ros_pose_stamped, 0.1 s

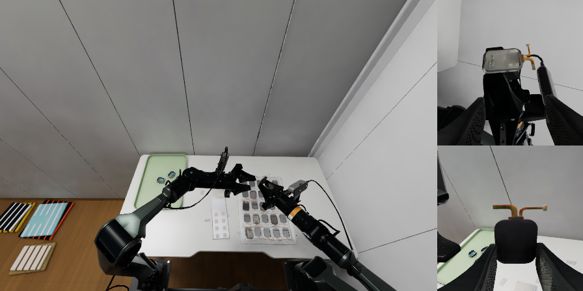R 262 -133 349, 80 59 -11, 54 -78 -32, 33. L 250 -71 387, 9 -97 -24, 21 -22 95, 48. Camera -78 52 977, 65 0 -76, 1 -100 1
right_pose: {position: {x: 0.2617, y: -0.1326, z: 0.3491}, orientation: {x: -0.737, y: -0.117, z: -0.590, w: 0.308}}
right_gripper: {position: 0.0334}
left_pose: {position: {x: 0.2499, y: -0.0712, z: 0.3866}, orientation: {x: 0.781, y: 0.111, z: -0.031, w: 0.614}}
left_gripper: {position: 0.0484}

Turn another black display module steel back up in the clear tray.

right_pose: {position: {x: 0.2515, y: -0.1280, z: 0.3624}, orientation: {x: -0.715, y: -0.127, z: -0.603, w: 0.329}}
right_gripper: {position: 0.0262}
left_pose: {position: {x: 0.2497, y: -0.0712, z: 0.3865}, orientation: {x: 0.781, y: 0.111, z: -0.031, w: 0.614}}
left_gripper: {position: 0.0473}
